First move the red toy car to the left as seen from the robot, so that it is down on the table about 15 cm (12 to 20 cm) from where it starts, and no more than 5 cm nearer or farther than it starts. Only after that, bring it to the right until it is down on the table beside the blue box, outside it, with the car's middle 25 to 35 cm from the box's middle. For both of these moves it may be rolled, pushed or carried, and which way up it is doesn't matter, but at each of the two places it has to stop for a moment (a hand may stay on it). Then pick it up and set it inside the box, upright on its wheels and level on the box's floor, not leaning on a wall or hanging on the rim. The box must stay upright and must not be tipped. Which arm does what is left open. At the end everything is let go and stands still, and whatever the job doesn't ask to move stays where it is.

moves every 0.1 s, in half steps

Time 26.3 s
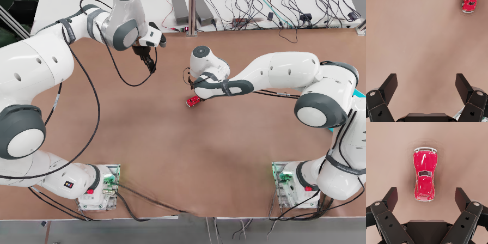C570 R515741380499600497553498415087e601622316 L454688390499600500554500416087e395595288

R501502511505502497500 L498498490
R501502511505502497500 L500500496
R500502509505502497500
R500502509505502497500
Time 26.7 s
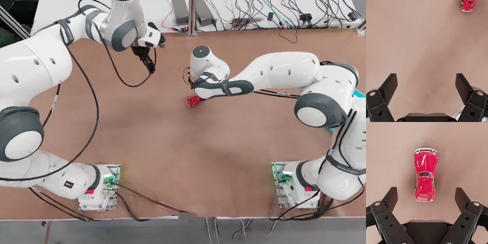C570 R516741380499600498553499415087e601622316 L454687389500600500554500416087e394594286

R499502507
R499502507
R499502507
R498502505
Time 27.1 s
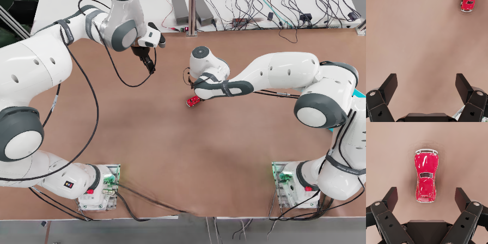C570 R516741380500600499553499415087e601622315 L454687389500600500554500416087e394594286

R497500504
hold
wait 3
R499520498
R498542496
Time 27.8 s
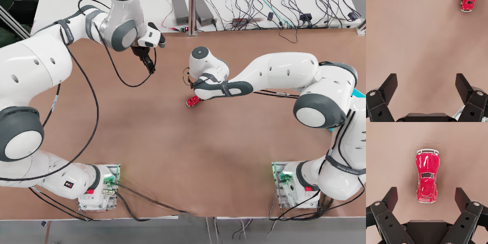C570 R515742381500600500552500415087e600622316 L454687389500600500554500416087e394594286

R497556495500502500500
R497560495
R498548496
R499538498
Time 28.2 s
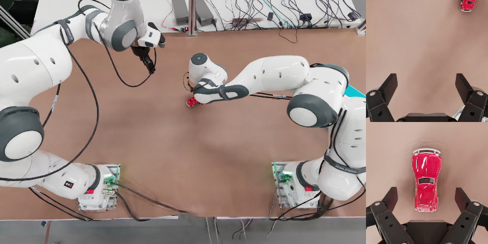C570 R515751380500600500552500414087e598626317 L454687389500600500554500416087e394594286

R500526500
R498520501
R498516501
R498516501
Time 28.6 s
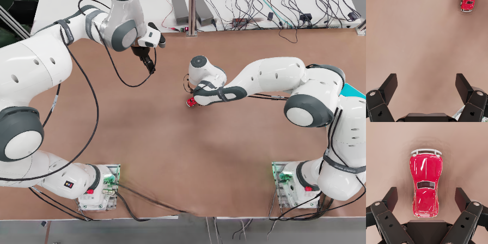C570 R515754380500600500552500414087e597628318 L454687389500600500554500416087e394594286

R500516500
R501518502
R501514502
R501508502500502500460
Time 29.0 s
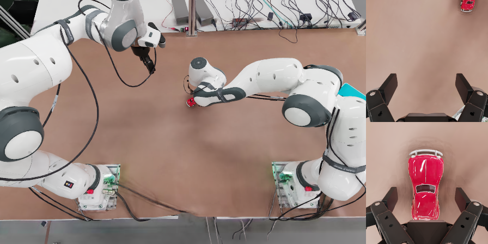C570 R515757380500600500552500414087e596629319 L454687389500600500554500416087e394594286

R498504501500502500460
R498500501500502500460
R500498500500500500460
R500498500500500500460
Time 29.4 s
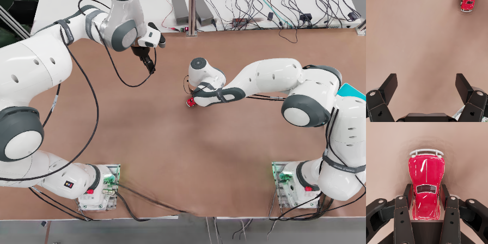C570 R515757380500600500551500414043e596629319 L454687389500600500554500416087e394594286

R502498499500500500460
R502500499500500500460
R502500499500500500460
R502500499500500500460
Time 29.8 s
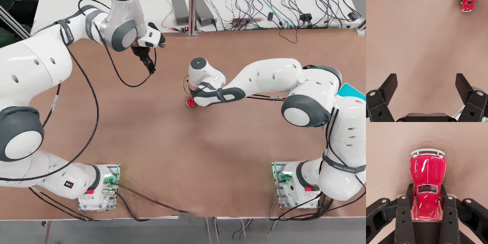C570 R515757380500600500551500414040e596629319 L454687389500600500554500416087e394594287

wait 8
R504474500
R508450498
R535438495
R564430490
R580434482
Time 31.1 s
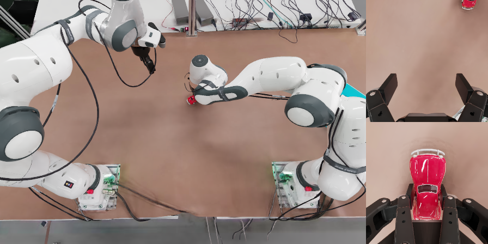C570 R517752382500600502550502414040e598626317 L454688389500600500554500416087e394594287

R601450475
R610462471
R609474469496496500490
R611480468496496502490
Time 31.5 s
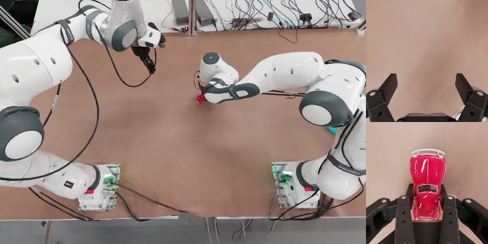C570 R530749381502600501549500413040e605618315 L454688389500600500554500416087e394594287

R611480468496494502490
R604480467497494504490
R606478466497496504490
R606476466497496504490
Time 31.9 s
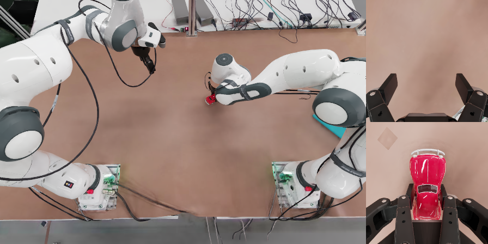C570 R544750379502600501550500413040e611612313 L454688389500600500554500416087e394594287

R604476467495496504490
R604476467495496504490
R604476467496496506490
R599478467496498506490
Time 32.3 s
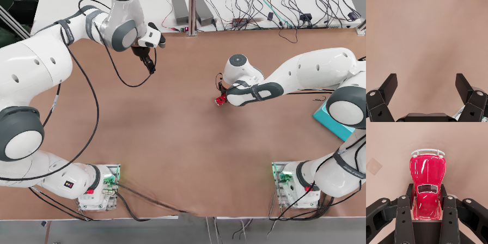C570 R559749378503600501550500414040e617608310 L454688389500600500554500416087e394594287

R599478467496498506490
R601478466496498506490
R596478468498498505490
R597478468498498505490
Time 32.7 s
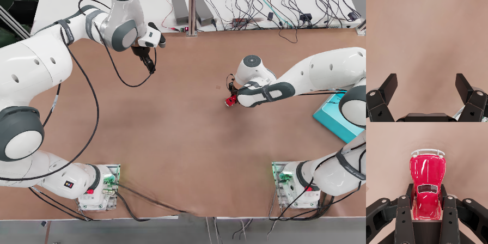C570 R573749376503600501550499414040e622604307 L454687389500600500554500416087e394594287

R600476469498498505490
R596476468498498505490
R596476470499498507490
R598478469499498507490
